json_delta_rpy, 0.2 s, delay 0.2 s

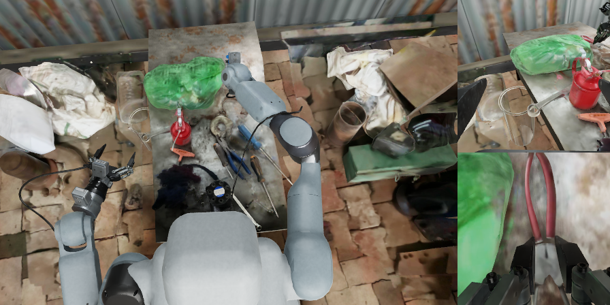R 792 -72 30, 50 0 -87, 0 -100 0, 20. L 417 319 229, 92 -28 -27, -30 -95 -2, 101. Camera 8 -21 1276, 34 -2 -94, -3 -100 0

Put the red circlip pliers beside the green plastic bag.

{"right": {"position": {"x": -0.2, "y": 0.0, "z": -4.9}, "grip": 0.00}}
